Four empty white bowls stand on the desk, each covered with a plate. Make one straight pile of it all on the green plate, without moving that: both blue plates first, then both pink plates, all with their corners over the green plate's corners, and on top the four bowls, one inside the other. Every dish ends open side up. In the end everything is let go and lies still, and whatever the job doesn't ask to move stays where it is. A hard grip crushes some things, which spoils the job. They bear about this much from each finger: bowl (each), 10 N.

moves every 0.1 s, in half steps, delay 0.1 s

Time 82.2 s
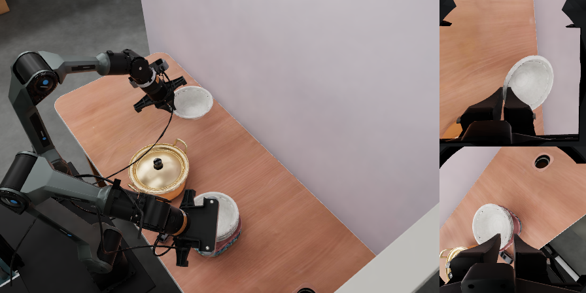C552 R488738363535590528492532406025 L462748472534593515586463534008

R500494500 L499494504
hold
hold
hold
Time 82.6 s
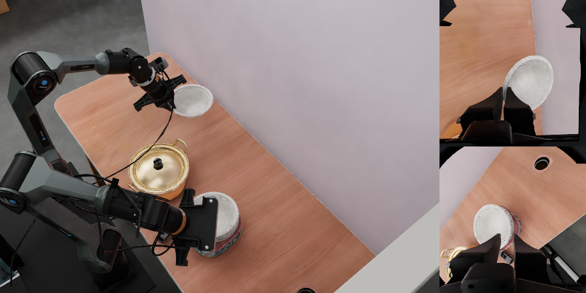C552 R488737363536589527492532406025 L462747473534593516586462535008

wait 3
R503496479500510500535 L503484485500506500500
R506492457500520500535 L506468468500512500500
R509488434500530500521 L512454450500518500500
R510488423500534500500 L515446437500522500500
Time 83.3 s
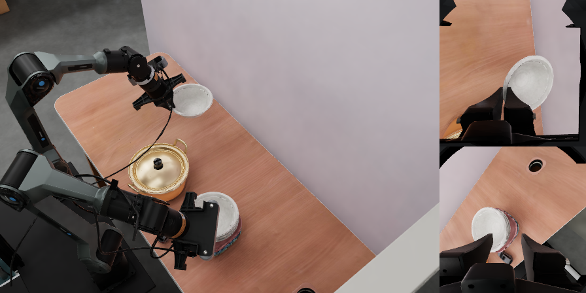C552 R488737359538589525486532406058 L462744471535593515587462533008

R511490419500534500500 L515448428500524502500
R511494419500534502500 L515452426500526502500
R510500421502532501500 L516458422500524502500
R509502426503532503500 L516462422500524502500
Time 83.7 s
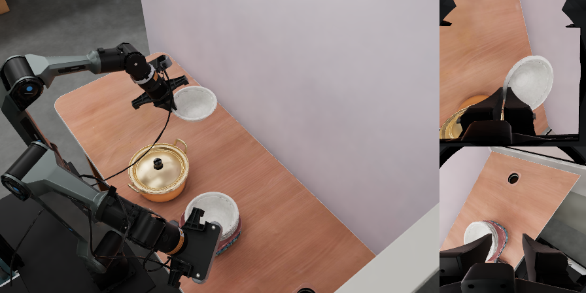C552 R490734344543589515465532412059 L465734458537592510590462519008

R508506432503530503500 L517466418499524502500
R511506436502528501500 L517470418499522502500
R510510440500526502500 L516476416499522502500
R510510442500526500500 L516480414500522502500
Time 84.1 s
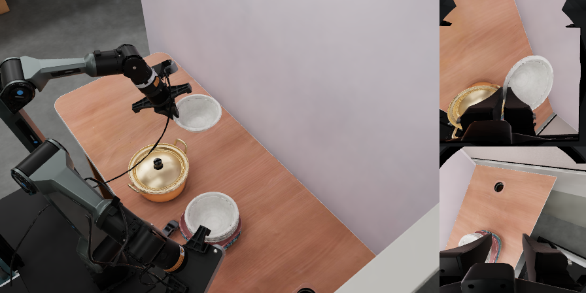C552 R491734334544589510452533418059 L468729445537593505592463507008

R510512448500524500500 L518484413500522502500
R509512453500522500500 L517488411500524502500
R508512459500518500500 L518494413500524502500
R507514463500516500500 L517498411500522502500
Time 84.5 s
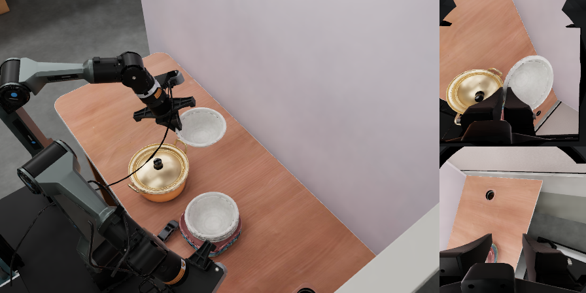C552 R492736327545589505443532424059 L471726431537593501593463495008

R507512469500514500500 L518504413499522502500
R506512474500514500500 L518508413499522502500
R505508480500510500500 L518516413499522504500
R505506486500506500500 L519520411499522504500
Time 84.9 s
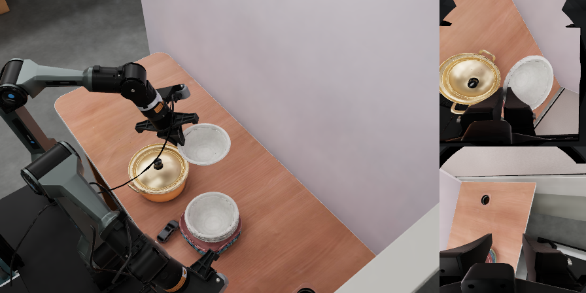C552 R493737323545589502439532428059 L474725418537593496591463484008

R504506491 L519522411501522504500
R502506493 L522522412501524504500
R502504493 L523522416500522502500
R502504493 L523520424500520500500
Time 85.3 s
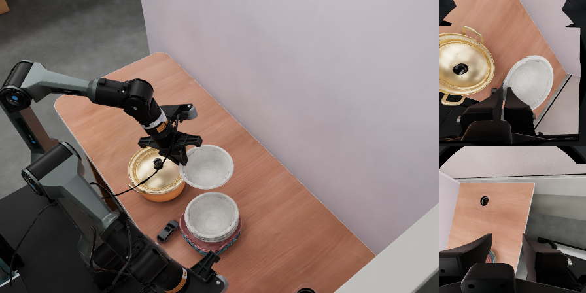C552 R493737323545589502439532428059 L476728404534594491589465472008

R503504495 L518518438500516500500
R501502498 L516516449500512500500
L514516457500510500500
L513514462500508500500
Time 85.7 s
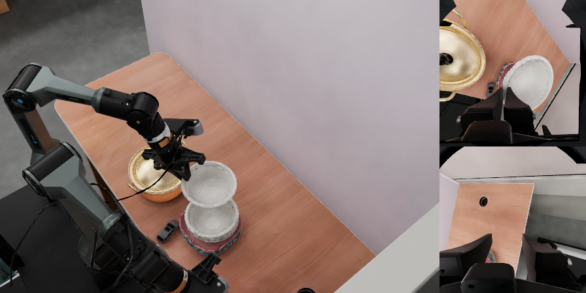C552 R493737322545589501438532428059 L478729396533594489587465466008

L513514468500508500500
L511512470500508500500
L509512479
L509510479
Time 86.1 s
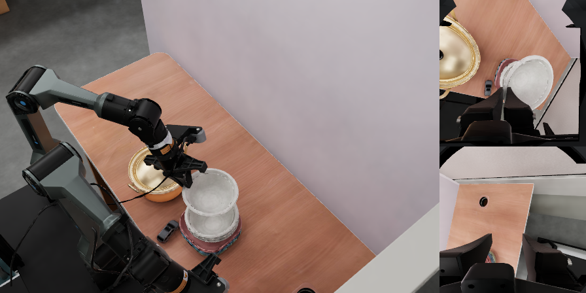C552 R493737322545589501438532428059 L479730392532594488586465463008

L509512477500506500500
L510512475500506500500
L509512477
L508510484
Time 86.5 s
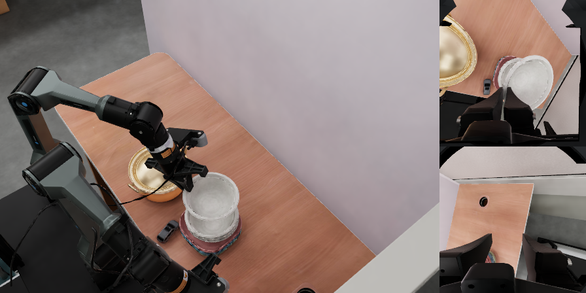C552 R493737322545589501438532428059 L479731390532594487585466461008

L507508488
L506508492
L506508492
L506510492
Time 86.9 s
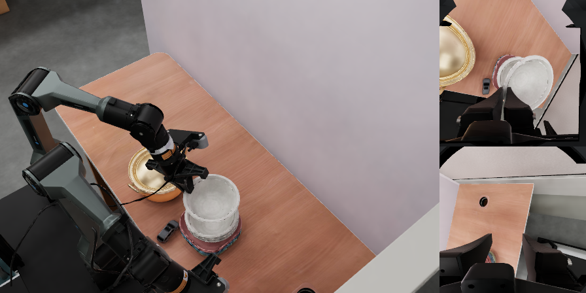C552 R493737322545589501438532428059 L480731389532594487585465460008

L504510493
L504508493
L501504496
hold
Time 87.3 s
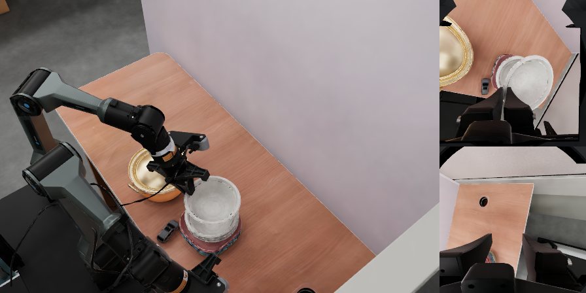C552 R493737322545589501438532428059 L480732388532594487585465460008

hold
hold
L498518500
L498534499
L497548497499502502500
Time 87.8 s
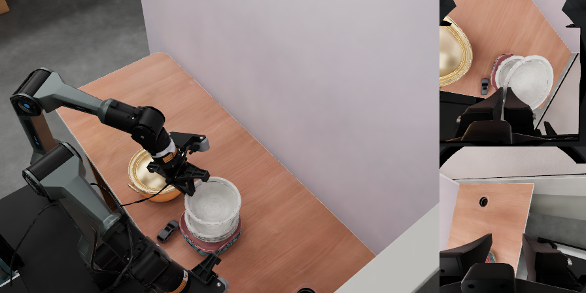C552 R493737322545589501438532428059 L481733388533594487585465460008

L495552497
L495550497
L495546497
L498538499
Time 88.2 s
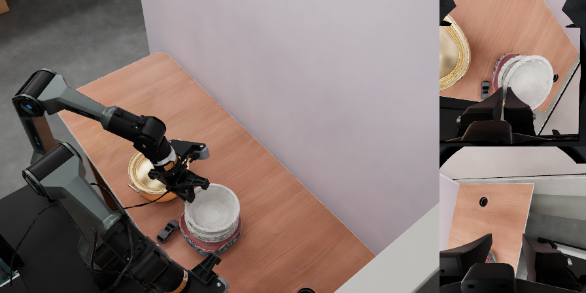C552 R493737322545589501438532428059 L480741388532594487585466459008

L498532499
L498520499
L498514499
L498508499498500500508
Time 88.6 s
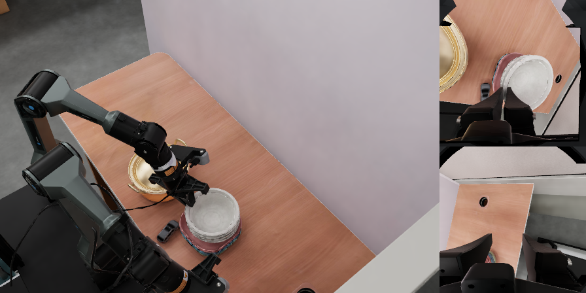C552 R493737322545589501438532428059 L480745387532594487585465459008

L496506499498500500508
L496506499499500502505
L496504499
L496502501
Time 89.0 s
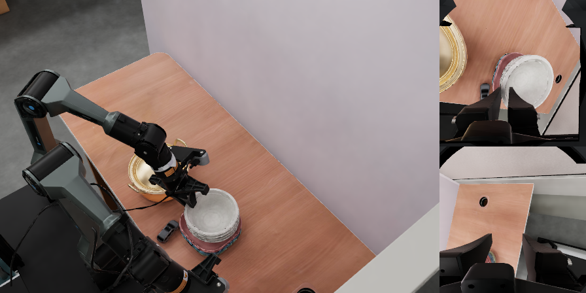C552 R493737322545589501438532428059 L480745387532594486585465460015

hold
L491486504
L485468508
L478446512500500500510
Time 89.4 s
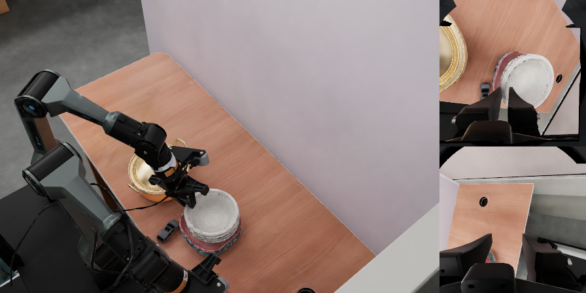C552 R493737322545589501438532428059 L479745387531594486585466459015

L476422512500500498510
L473404515499500496540
L467396518501500498535
L475424514501498498521
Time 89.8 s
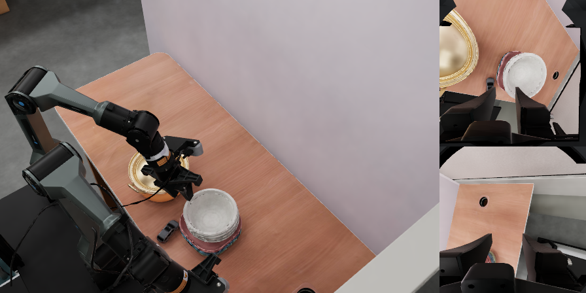C552 R493737322545589501438532428059 L475735388531594485584466459048

L486456510
L496482507
L500488508
L499488506
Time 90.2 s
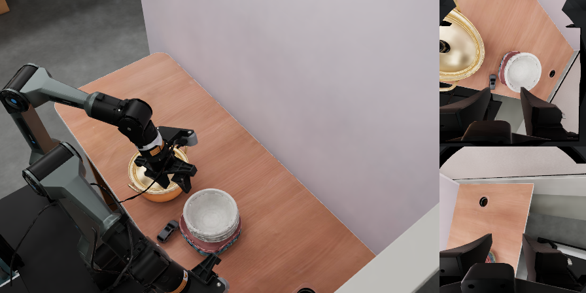C552 R493737322545589501438532428059 L473729389531594485585466459059

L502488508
L501488506
L501492504
L500496502
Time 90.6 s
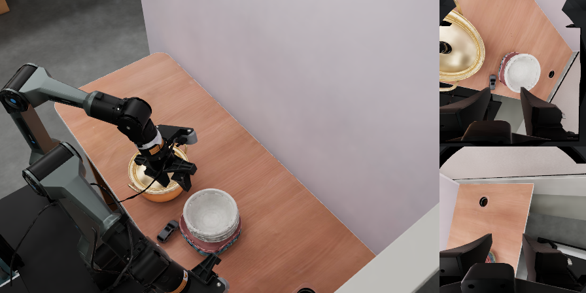C552 R493737322545589501438532428059 L473728390531594486585466459059

hold
hold
hold
hold
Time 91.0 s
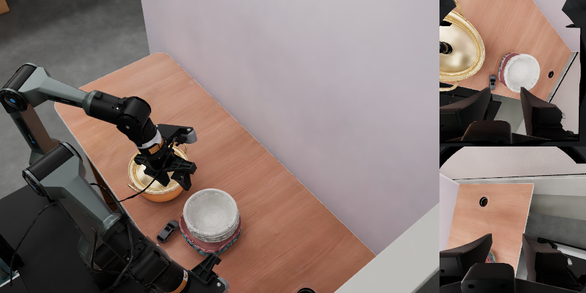C552 R493737322545589501438532428059 L473727390532594486585465459059

hold
hold
hold
hold
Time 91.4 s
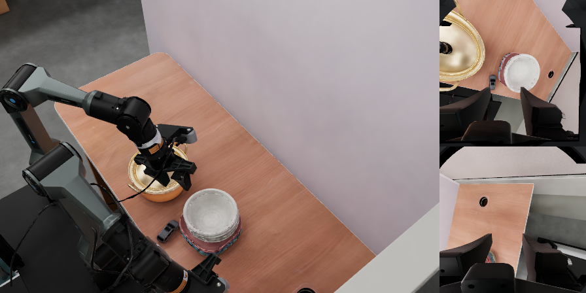C552 R493737322545589501438532428059 L473727390532594486585465459059

hold
hold
hold
hold
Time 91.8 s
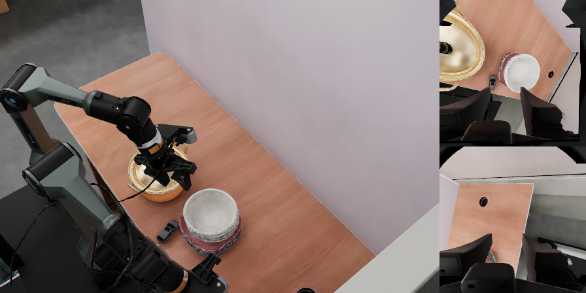C552 R493737322545589501438532428059 L473727390532594486585465459059

done
